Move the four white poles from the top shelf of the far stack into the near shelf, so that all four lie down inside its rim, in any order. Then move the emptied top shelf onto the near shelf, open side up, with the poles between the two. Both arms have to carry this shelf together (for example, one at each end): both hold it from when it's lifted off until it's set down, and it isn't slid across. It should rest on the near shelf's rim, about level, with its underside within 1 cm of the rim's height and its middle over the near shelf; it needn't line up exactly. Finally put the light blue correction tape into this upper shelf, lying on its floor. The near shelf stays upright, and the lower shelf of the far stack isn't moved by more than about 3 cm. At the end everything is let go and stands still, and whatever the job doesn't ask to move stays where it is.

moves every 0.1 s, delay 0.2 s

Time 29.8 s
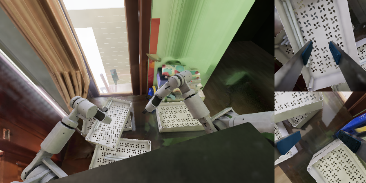C550 R512676361468593520552500585094e580631300 L441686352514595527591499458041e408623266 E484552

L486519525501488501500
L492522509501497500500
L497515501
L499504500e494497503
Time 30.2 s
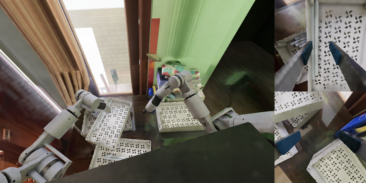C550 R512676361468593520552500585094e580631300 L435694361508595529596500473041e407616273 E484552

Le494498502
hold
hold
hold
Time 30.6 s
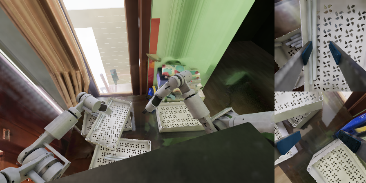C550 R512676361468593520552500585094e580631300 L436695360509595529596499472041e406616273 E484552

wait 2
L496506502501500503500
L492512504501500506500
L494511501501500504500
L497508498e490499501
L499506497e488498502
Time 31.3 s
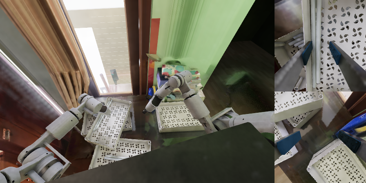C550 R512676361468593520552500585094e580631300 L433698361504595530596505473041e406616273 E484552

L498507496
L499504498
hold
L504500498
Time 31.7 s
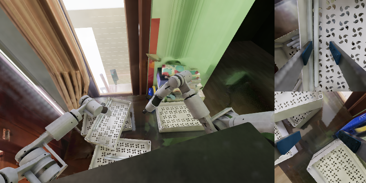C550 R512676361468593520552500585094e580631300 L434699361505595532596505472041e404616273 E484552

L509500497
L511500496e500497503
L511501495e499496503
L511502495
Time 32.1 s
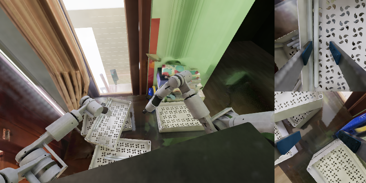C550 R512676361468593520552500585094e580631300 L436699361504595532596505473041e405616273 E484552

L511501497
L507491499
L503483501
L496488504499500499500
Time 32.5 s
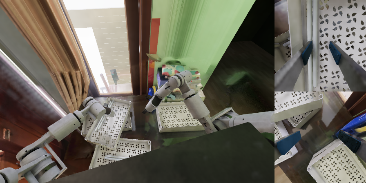C550 R512676361468593520552500585094e580631300 L440699359504595531596505473041e405615274 E484552

L490496505499500497500
L488499505499500496500
L487500505499500497500
L493500503
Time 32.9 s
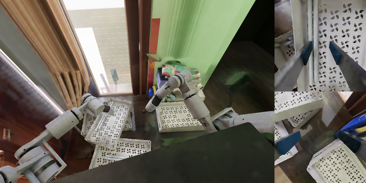C550 R512676361468593520552500585094e580631300 L437696361508595529596500472041e403614275 E484552

L498499501e494497502
Le495498502
hold
hold
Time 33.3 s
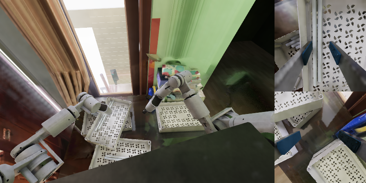C550 R512676361468593520552500585094e580631300 L436696361509595529596500472041e401613276 E484552

hold
L496506501
L492512502
L494514501
L498514500
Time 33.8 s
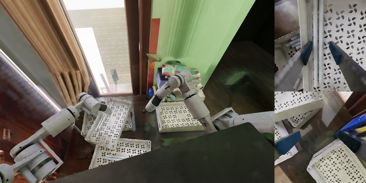C550 R512676361468593520552500585094e580631300 L435698362509595529596500472041e401612276 E484552

L500508500
hold
L500499500500499500495
L500499500500499500495
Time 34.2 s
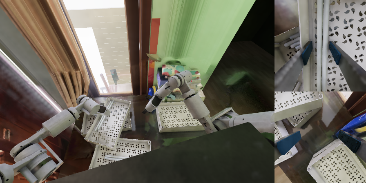C550 R512676361468593520552500585094e580631300 L432702362508595529596500473041e401612276 E484552

L501500500500500500495
L501500500500500500495
L500499500500500500495
L500499500500500500495
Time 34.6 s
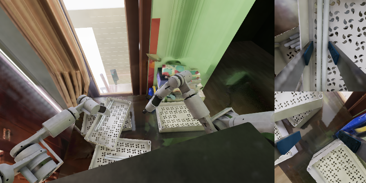C550 R512676361468593520552500585094e580631300 L432702362508595529596500473035e401612276 E484552

L500500500500500500495
L500500500500500500495
L500499500500500500495
L500500500500500500495
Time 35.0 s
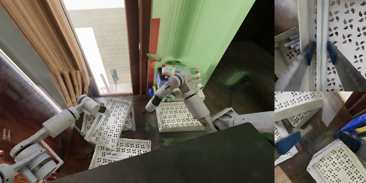C550 R512676361468593520552500585094e580631300 L432702362508595529596500473029e401612276 E484552

L500500500500500500495
L500500500500500500495
L500500500500500500495
L500499500500500500495
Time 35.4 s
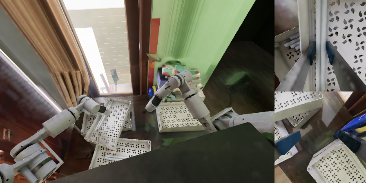C550 R512676361468593520552500585094e580631300 L432702362508595529596500473024e401612276 E484552

L500500500500500500495
L500500500500500500508
hold
hold
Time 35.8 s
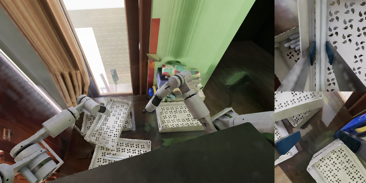C550 R512676361468593520552500585094e580631300 L432702362508595529596500473023e401612276 E484552

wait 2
L501487497
L502475495
L507463483500505500500
L512455472500509500500
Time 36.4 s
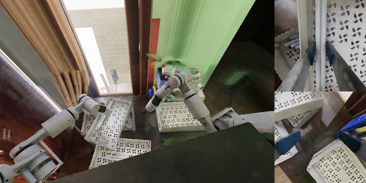C550 R512676361468593520552500585094e580631300 L435696361509595529596499472023e399614275 E484552

L521473456500519500500
L527493445500527500500
L528502439499529500500
L529502439499529500500e498525471
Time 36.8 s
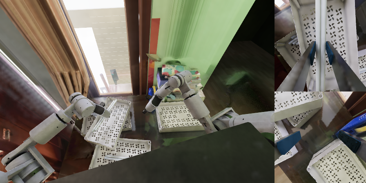C550 R512676361468593520552500585094e580631300 L444684341518595526583500444023e392621267 E484552

L529502439500529500500e506526470
L530501440500529499500
L529501440499529500500
L528501440499529500500e512516479
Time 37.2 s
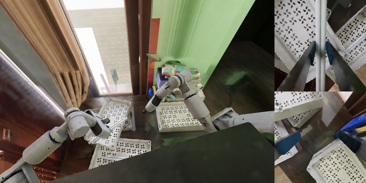C550 R512676361468593520552500585094e580631300 L456684316527595516550500414023e391630256 E484552

L530500440500530500500e519518476
L531501440500529500500
L528510445501527500500
L525518449501525500500e526520464
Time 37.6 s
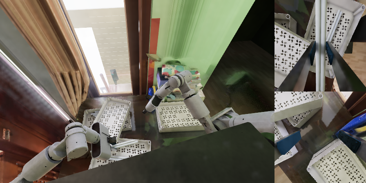C550 R512676361468593520552500585094e580631300 L466685294530595504514500401023e394635248 E484552

L514536469503513500500e521521455
L507551489505503499500
L499548497504501500500
L499537499503500500500e508508471
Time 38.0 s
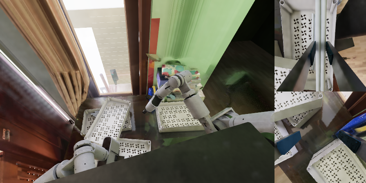C550 R512676361468593520552500585094e580631300 L473699281532595503491506401023e400641236 E484552

L500525500e516507473
L502518497
L501508499
Le505501495
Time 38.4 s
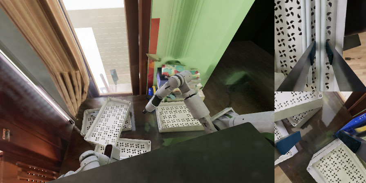C550 R512676361468593520552500585094e580631300 L472712279531595505491508401023e401644226 E484552

Le505501496
hold
hold
hold
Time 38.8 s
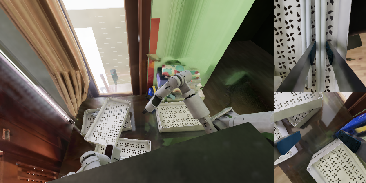C550 R512676361468593520552500585094e580631300 L472712280531595505491508401023e402644225 E484552

L500501500500500500514
L500501500500500500511
L500488501e516501490
L500476500e521501489
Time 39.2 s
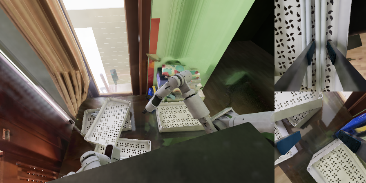C550 R512676361468593520552500585094e580631300 L472712280531595505491508401036e404644225 E484552

L501458500498500502500
L500444503496501505500
L500441515496504507506
L498445524496506509506e533476555
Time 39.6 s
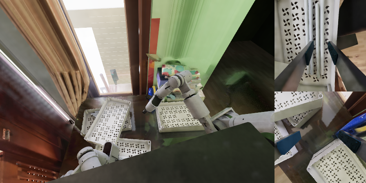C550 R512676361468593520552500585094e580631300 L472693281526597500488504401036e413641232 E484552

L493466543499511508500e516472560
L490486557501515506500
L487495563501515505500
L487498564502514505500
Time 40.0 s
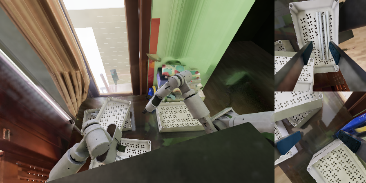C550 R512676361468593520552500585094e580631300 L468682299514599495471499404040e419629254 E484552

L487498563502514505500e489455553
L487498562502515504500e492448551
L489497549502511503500
L493498534501507502500
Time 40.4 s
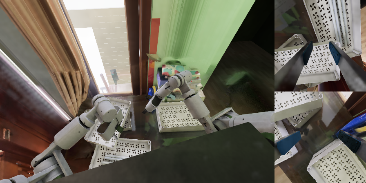C550 R512676361468593520552500585094e580631300 L464682322508600495452499412040e417616272 E484552

L498499517501504501500
L499498506
hold
hold
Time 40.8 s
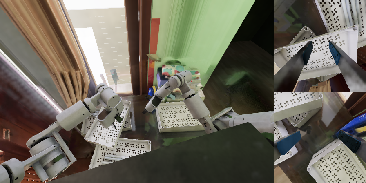C550 R512676361468593520552500585094e580631301 L463681331506600496446500416040e417605280 E484552

hold
B499501506
B499503511
B498504516
B498506518
B497506520
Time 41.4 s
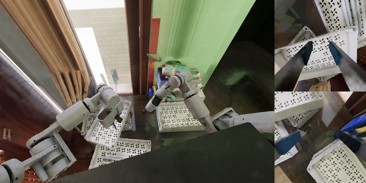C550 R512676361468593520552500585094e579631300 L463681331506600496446500416040e417605280 E484552

B497506521
B497506521
B497506521
B497506521
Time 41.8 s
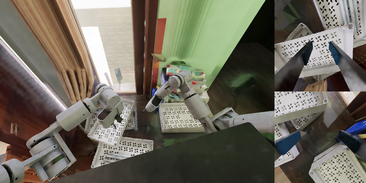C550 R512676361468593520552500585094e580631300 L463681331506600496446500416040e417605280 E484552

B497506520
B497506520
B497507520
B497507521
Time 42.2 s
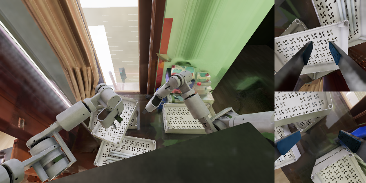C550 R512676361468593520552500585094e580631300 L463681331506600496446500416040e417605280 E484552

B497507521
B497506521
B497506521
B497506520
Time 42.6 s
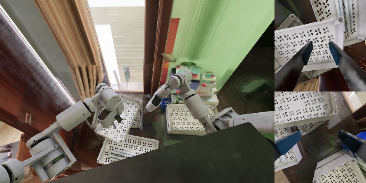C550 R512676361468593520552500585094e580631300 L463681331506600496446500416040e417605280 E484552

B497506520
B498506520
B498506521
B498506521
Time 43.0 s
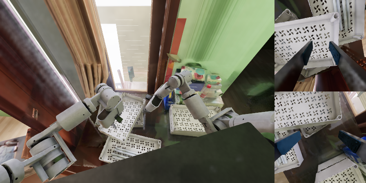C550 R512676361468593520552500585094e580631301 L463681331506600496446500416040e417605280 E484552

B497506521
B497507521
B497507521
B497507520
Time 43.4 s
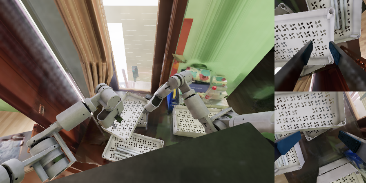C550 R512676361468593520552500585094e580631300 L463681331506600496446500416040e417605280 E484552

B497506520
B497506520
B497506521
B497506521
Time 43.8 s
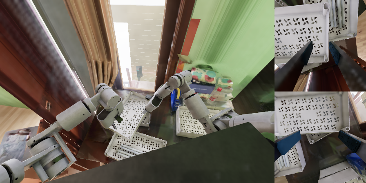C550 R512676361468593520552500585094e580631301 L463681331506600496446500416040e417605280 E484552

B498506521
B498505515
B499504509
hold
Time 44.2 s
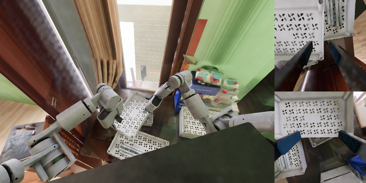C550 R512676361468593520552500585094e580631300 L463681331506600496446500416040e417605281 E484552

hold
hold
hold
R501502511499500499460
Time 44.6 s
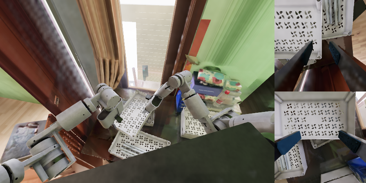C550 R512676361468593520552500585094e579631301 L463681331506600496446500416040e417605280 E484552

R503504522499500499460
R504505540500500500460
R506508552500500500473
R507508558500500499487
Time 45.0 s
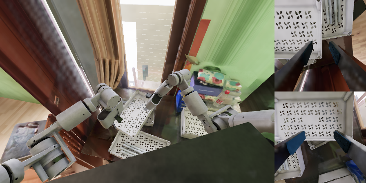C550 R513680372469593518552501585053e578626308 L463681331506600496446500416040e417605280 E484552

R507509559500501499495
R505513552 L500510499500499502500
R504518544 L500521499501498503500
R502522525 L500526499
